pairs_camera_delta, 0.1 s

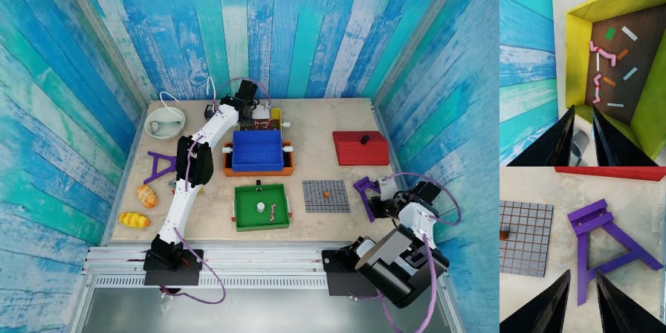R 452 133 833, -3 -1 100, 100 -9 3, 32. L 1 -224 998, 18 -11 98, 8 99 10, 24. Camera 852, -2 -49 -87

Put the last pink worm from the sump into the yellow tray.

R: position x=+0 y=+0 z=+0 grip=-1 | L: position x=-4 y=+4 z=-33 rotation rx=-1.5 ry=-0.6 rz=+0.2 grip=+1
